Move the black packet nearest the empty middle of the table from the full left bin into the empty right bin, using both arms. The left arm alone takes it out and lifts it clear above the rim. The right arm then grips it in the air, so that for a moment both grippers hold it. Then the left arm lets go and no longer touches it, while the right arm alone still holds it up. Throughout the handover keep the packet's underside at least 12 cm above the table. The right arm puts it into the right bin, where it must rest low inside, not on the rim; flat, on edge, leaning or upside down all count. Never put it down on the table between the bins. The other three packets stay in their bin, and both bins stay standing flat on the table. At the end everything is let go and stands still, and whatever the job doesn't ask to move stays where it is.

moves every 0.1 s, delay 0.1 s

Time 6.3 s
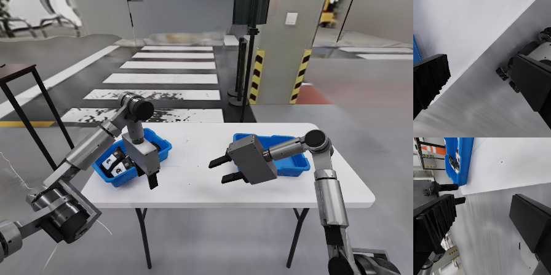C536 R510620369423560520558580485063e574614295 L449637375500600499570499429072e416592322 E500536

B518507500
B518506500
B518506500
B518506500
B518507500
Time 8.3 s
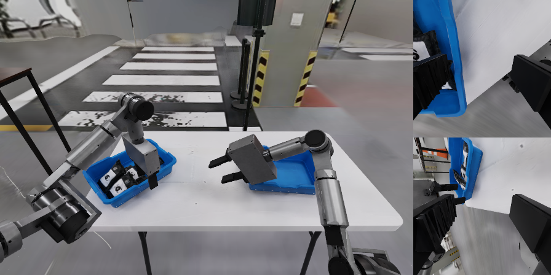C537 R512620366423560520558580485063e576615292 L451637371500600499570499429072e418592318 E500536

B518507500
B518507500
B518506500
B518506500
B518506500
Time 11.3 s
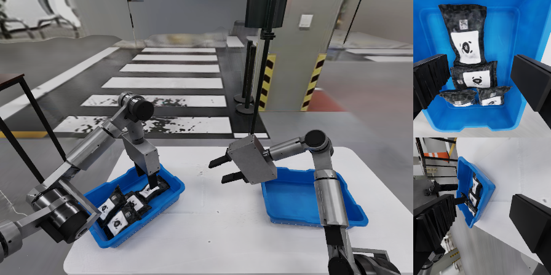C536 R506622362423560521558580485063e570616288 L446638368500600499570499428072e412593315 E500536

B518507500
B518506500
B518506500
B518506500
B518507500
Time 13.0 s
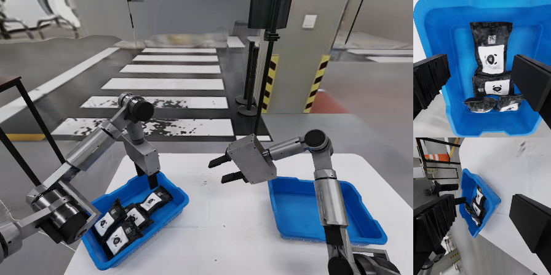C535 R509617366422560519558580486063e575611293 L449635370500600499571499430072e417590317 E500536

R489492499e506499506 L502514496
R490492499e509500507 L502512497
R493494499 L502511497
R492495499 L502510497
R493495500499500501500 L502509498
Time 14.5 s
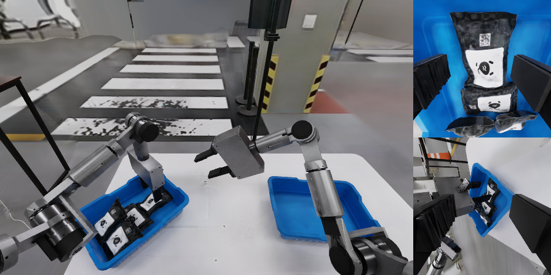C535 R499610365422560519558580485063e578609299 L452647367500600499571499430072e416596312 E500536

R498498500 L500503499
R497498500 L500503499
R497498500 L500503499
R498498500e505500503 L501503499
R498498499e506500503 L501503500
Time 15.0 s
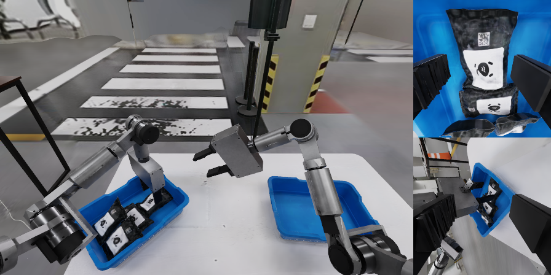C535 R498609364422560519558580485063e577608300 L452649367500600499571499430072e416597312 E500536

R498499500 L500503500
R498499500 L500503499
R498498500 L501502499
R498498500 L501502499e494500501
R498498499 L500503499e494500501
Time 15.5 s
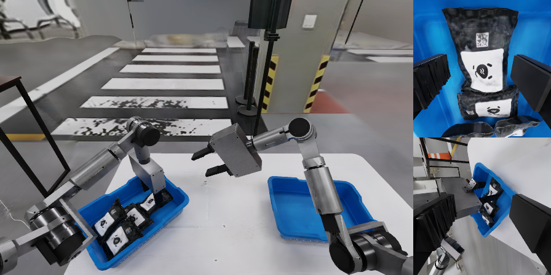C535 R497608365422560519558580485063e578608301 L453650366500600499571499430072e416597312 E500536

R499499500 L498502500
hold
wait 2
L500502500500499499500
L500505499
L500507499500499500500
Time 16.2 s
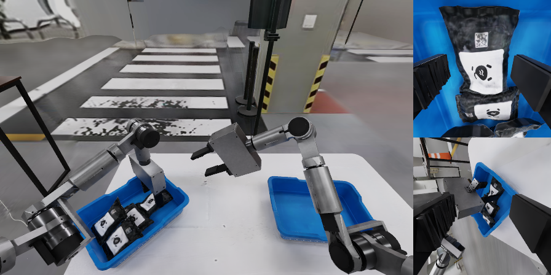C535 R496607365422559519558580485063e578608301 L452652366500600499572499430072e414597312 E500536

L500507499
L500506499
L500504499
L500503500
L500504500
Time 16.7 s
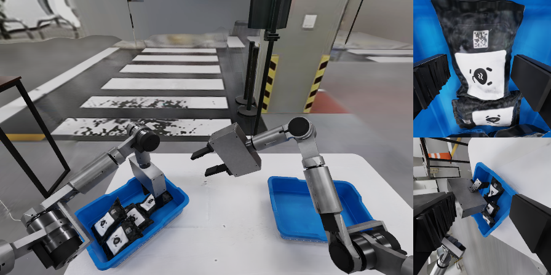C535 R496607365422559519558580485063e578608301 L452654366501600499572499431072e414599311 E500536

L500505500
L500505500
L500504500
L500503500
L500503500
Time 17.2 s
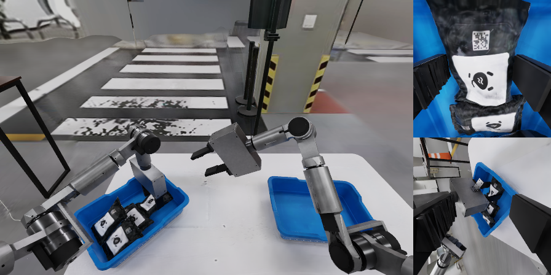C535 R496607365422559519558580485063e578608301 L453656366501600499573499431072e414599310 E500536

L499503500
L499503500
L500503500
L500503500
L500503500e495499501
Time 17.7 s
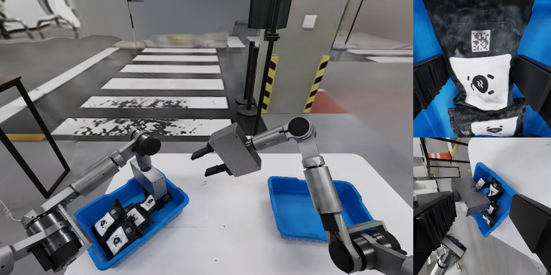C535 R496607365422559519558580485063e578608301 L453658366501600499573499431072e414600310 E500536

Le494499502
L499502500
L500502500
L499503500
L499503500
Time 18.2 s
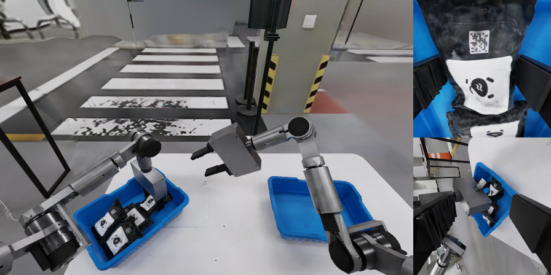C535 R496607365422559519558580485063e578608301 L453659366501600499572499431072e413599310 E500536

hold
L500501500501499500460
L500500500500499500460
L500500500500500500460
L500500500500500500460
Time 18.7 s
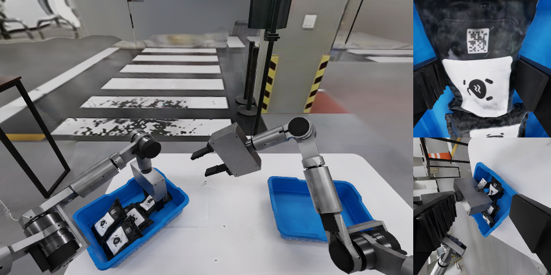C535 R496607365422559519558580485063e578608301 L452660366500600499573499431065e413600310 E500536

L500500499500500500460
hold
hold
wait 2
L500487500
L500474500
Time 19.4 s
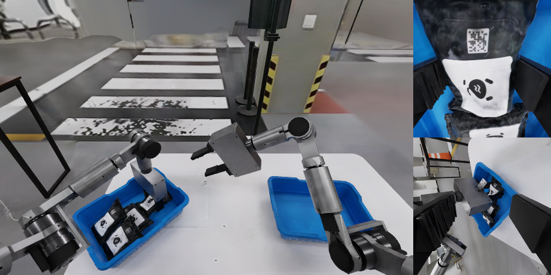C535 R496607365422559519558580485063e578608301 L452659366500600499573499431065e413599310 E500536

L502461502501501499490
L503454502501502498490
L509463502502507495490
L513475501502511493490
L515484500502514491490
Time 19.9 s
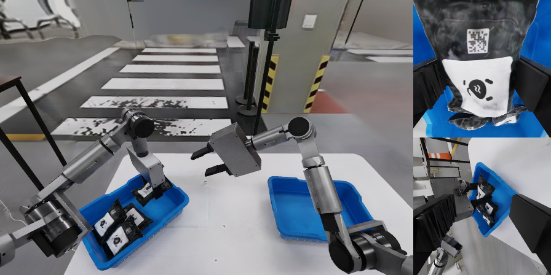C535 R496607365422559519558580485063e578608301 L455641366505600501567497426065e413594314 E500536

L517488501503515490490
L516490501503515490490
L516490500503515490490
L516490500502515490490
L517489500502516490490
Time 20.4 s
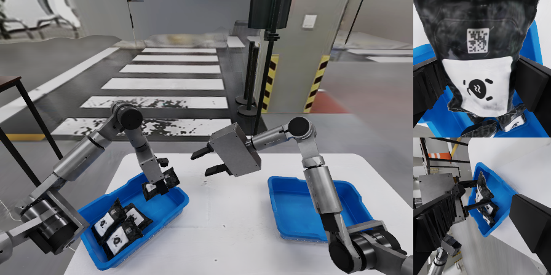C535 R496607365422559519558580485063e578608301 L464635366524597502542491410065e410594315 E500536

L516489501503515490490
L516489501503515490490
L516490500502515490490
L517490500502515490490
L517489500503515490490
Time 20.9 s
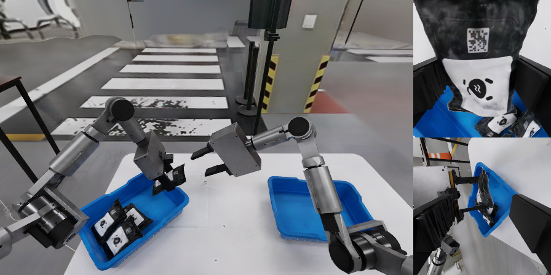C535 R496607365422559519558580485063e578608301 L473629367542591497512491401065e409593316 E500536

L516489500503515490490
L516489500502515490490
L517489500502515490490
L514491500502512492490
L510492500502509494490
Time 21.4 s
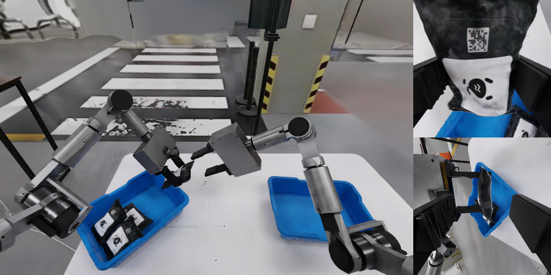C535 R496607365422559519558580485063e578608301 L481624367556582487482497402065e410589318 E500536

L505496500501505497490
hold
hold
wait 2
L513488496
L527477493
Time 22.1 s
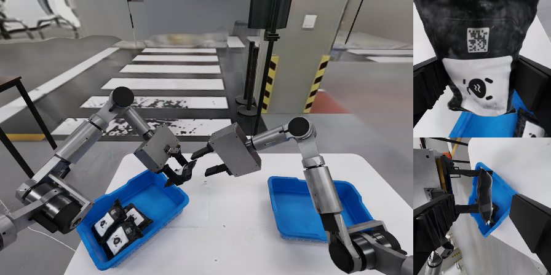C535 R496607365422559519558580485063e578608301 L484622367558580485476499403065e412587319 E500536

L532472492
L532472491
L518484495
L505496498
hold
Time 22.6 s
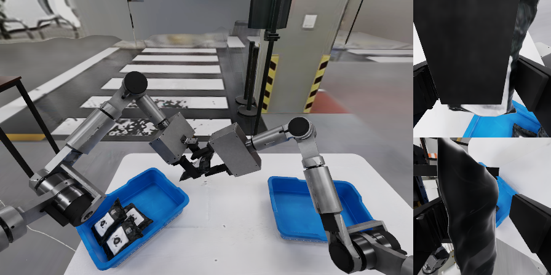C535 R496607365422559519558580485063e578608301 L497610363559580485476499403065e420581321 E500536

hold
hold
R500500500500501500460
R500500500500501500460
R499501499500500500462
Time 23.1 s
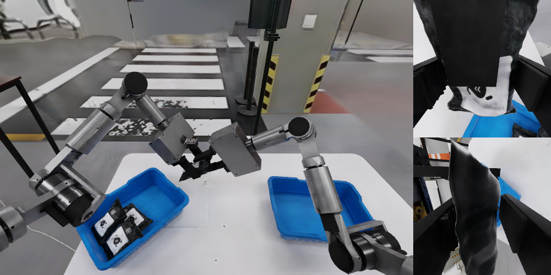C535 R497607365422560519558580485032e578608301 L497610363559580485476499403065e420581321 E500536

R500500500500500500473
R500499500500500500481
R500500500500500500481
R500500500500500500481
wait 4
L500500500500501500514
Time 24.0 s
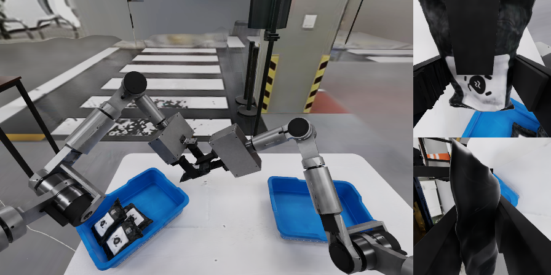C535 R497608365423560519558580485019e578608301 L497610364558580485476499403065e420581321 E500536

L500500500500501500509
L500500500500500500505
hold
hold
hold
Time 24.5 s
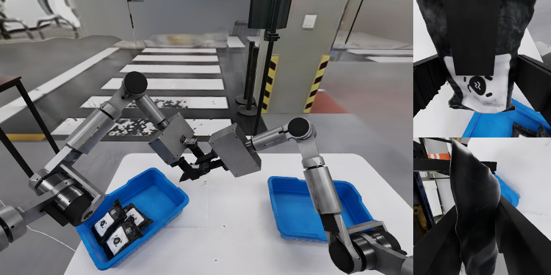C535 R497608365422560519558580485019e578608301 L497611363558580484476499403074e420580321 E500536

L489484504
L477468507
L473461509
L474461509
L485477506
L496493502
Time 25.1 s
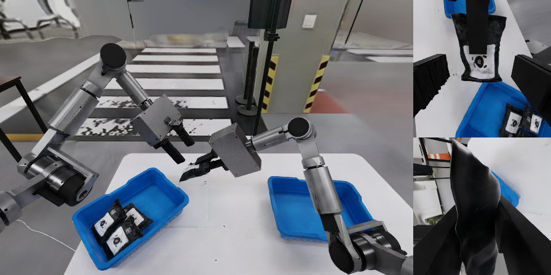C535 R497608365422560519558580485019e578608301 L486596366558580484475499403074e416573325 E500536

hold
hold
R506501500
R512502499
R514503499500501499490
R511503499
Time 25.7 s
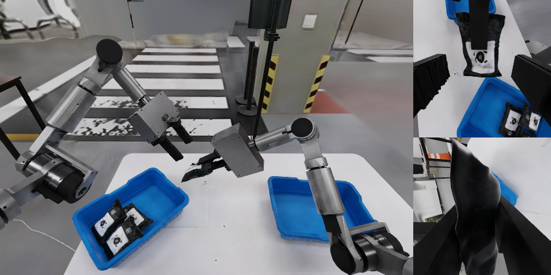C535 R499608364422560519558580485019e579609300 L485594367558580485476499403074e415572325 E500536

R511502499
R513502499
R514503500499501499490
R514503499
R514502499
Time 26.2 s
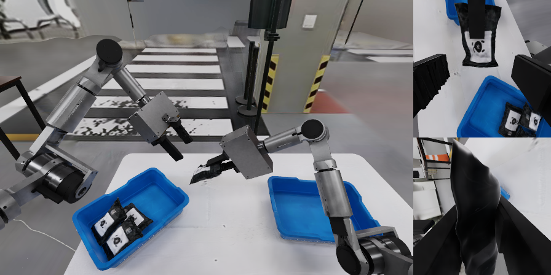C535 R506609364423561520559579484019e583610300 L485594367558580485476499403074e415572325 E500536

R514502499500501499490
R510502500
R510502500
R513502499
R515503499500500499490
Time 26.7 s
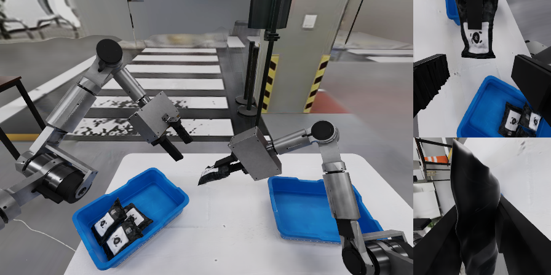C535 R512610363424562520559579483019e586612299 L485594367558580485476499403074e415572325 E500536

R514503499
R514502499500501499490
R514502499
R510502500
R510502500
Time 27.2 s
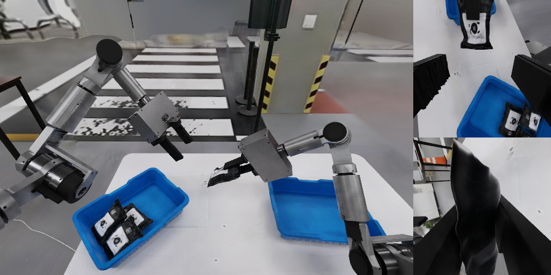C535 R519611363425563521560578483019e590613299 L485594367558580485476499403074e415572325 E500536

R513502499500501499490
R515503499
R514503499
R514503499499500499490
R514503499e513501501
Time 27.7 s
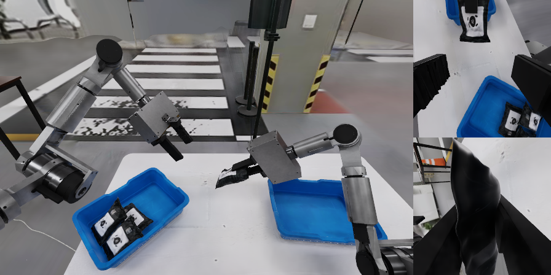C535 R526612362426564521561577482019e594614298 L485594367558580485476499403074e415572325 E500536

R510501499
R511502499500501499490
R513502499
R514503499
R514503499499501499490
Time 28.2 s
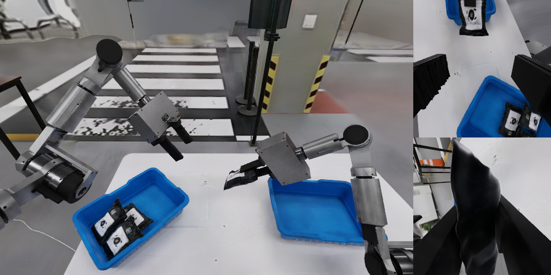C535 R532613362427565521562576481019e599615298 L485594367558580485476499403074e415572325 E500536

R515503499
R514502499
R510502499
R510502499
R513502499500501499490
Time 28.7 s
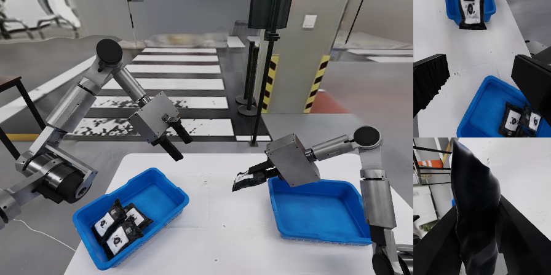C535 R539614362427565521562576480019e603615297 L485594367558580485476499403074e415572325 E500536

R514502499
R514502500
R515503499500501499490
R515503499
R510502499
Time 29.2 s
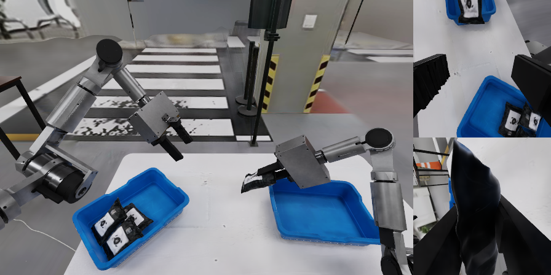C535 R546616361429567522563575479019e607616296 L485594367558580485476499403074e415572325 E500536

R510502499
R512502499500500499490
R514502499
R514502499500501499490
R515503499
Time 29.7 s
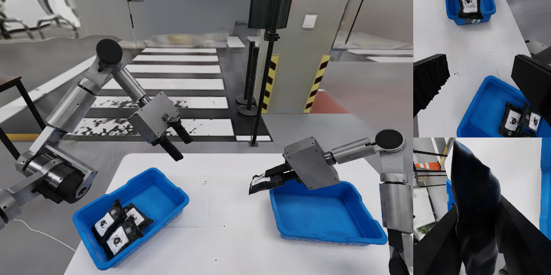C535 R552617361430567523564574479019e611616295 L485594367558580485476499403074e415572325 E500536

R515503499
R510502499
R510502499499501499490
R513502499
R514502499
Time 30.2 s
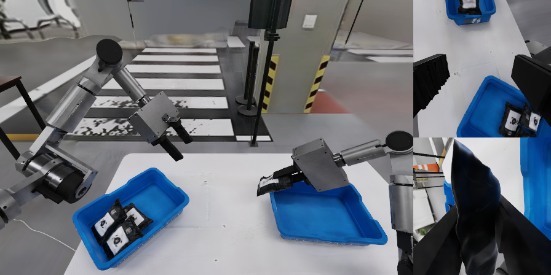C535 R559618360431568523564573478019e615616293 L485594367558580485476499403074e415572325 E500536

R514503499
R514503499500500499490
R514502499
R510501499500501499490
R510502499
